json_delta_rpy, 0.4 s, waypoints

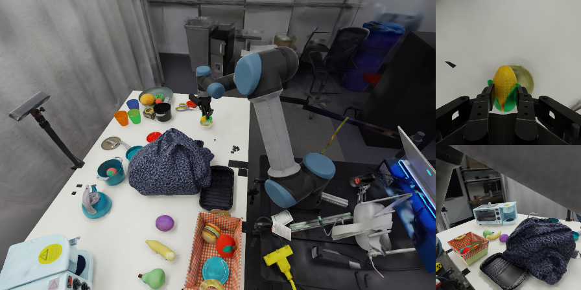R 512 -459 103, 0 0 -100, 71 -70 0, 27. Camera 316 527 910, 8 -68 -73, -99 -12 0

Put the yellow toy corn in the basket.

{"arm": {"position": {"x": -57.6, "y": 150.1, "z": 82.7}, "rotation": {"roll": -4.0, "pitch": -1.4, "yaw": 3.2}, "grip": 0.00}}
